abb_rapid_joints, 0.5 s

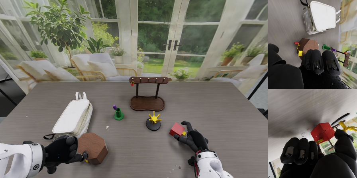R joints -104 -75 86 -82 -45 -2 -14, 458 -249 26, 54 67 -50, -78 63 0, 72, tips -45 -108 209, -31 -196 207, -10 -118 108, 4 -115 107, 15 -113 96. L joints 87 -6 -48 -128 93 -19 -12, 324 257 125, 17 42 -89, 56 -79 -26, 84, tips -57 107 198, -37 208 195, -8 128 111, 4 125 96, 20 119 86. Camera 167 -8 616, 73 1 -68, 2 -100 0
T_ROB_R: MoveAbsJ [-104.4,-74.6,86.4,-82.3,-45.3,-1.9,-13.5], vmax, fine, tool0;
T_ROB_R: g_MoveTo 71.8;
T_ROB_R: Set_thumb [-45.0,-107.6,209.3];
T_ROB_R: Set_index [-31.3,-195.9,206.7];
T_ROB_R: Set_middle [-9.7,-117.7,108.2];
T_ROB_R: Set_ring [4.2,-115.5,106.5];
T_ROB_R: Set_little [15.0,-112.8,96.3];
T_ROB_L: MoveAbsJ [86.8,-5.8,-47.6,-128.4,92.9,-19.1,-11.9], vmax, fine, tool0;
T_ROB_L: g_MoveTo 84.1;
T_ROB_L: Set_thumb [-56.9,107.1,197.7];
T_ROB_L: Set_index [-37.1,208.1,195.1];
T_ROB_L: Set_middle [-8.0,128.3,110.9];
T_ROB_L: Set_ring [4.4,124.9,96.4];
T_ROB_L: Set_little [20.3,118.7,86.2];

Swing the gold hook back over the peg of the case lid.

T_ROB_R: MoveAbsJ [-110.6,-71.5,90.4,-91.6,-42.5,-1.1,-9.6], vmax, fine, tool0;
T_ROB_R: g_MoveTo 74.8;
T_ROB_R: Set_thumb [-44.2,-108.1,209.3];
T_ROB_R: Set_index [-31.2,-195.9,206.7];
T_ROB_L: MoveAbsJ [80.5,-13.2,-49.7,-118.3,99.3,-27.4,7.0], vmax, fine, tool0;
T_ROB_L: g_MoveTo 77.4;
T_ROB_L: Set_thumb [-52.9,109.7,199.0];
T_ROB_L: Set_index [-32.8,203.7,195.9];
